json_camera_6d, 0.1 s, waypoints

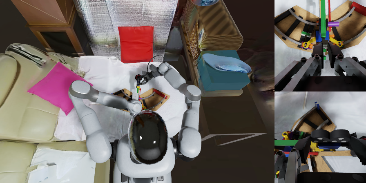R 13 -92 1349, -71 34 62, 7 -84 54, 71. L -7 92 1223, 4 -3 100, 100 6 -4, 12. Camera 1396, -1 -47 -88
{"right": {"position": [0.013, -0.092, 1.349], "rotation": [-0.702, -0.422, -0.574, 0.068, -0.842, 0.535], "gripper": 0.071}, "left": {"position": [-0.007, 0.092, 1.223], "rotation": [0.057, -0.998, -0.031, 0.997, 0.059, -0.043], "gripper": 0.012}}

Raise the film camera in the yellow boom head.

{"right": {"position": [0.013, -0.092, 1.350], "rotation": [-0.702, -0.423, -0.573, 0.071, -0.842, 0.535], "gripper": 0.030}, "left": {"position": [-0.007, 0.096, 1.229], "rotation": [0.058, -0.998, -0.032, 0.997, 0.059, -0.042], "gripper": 0.009}}
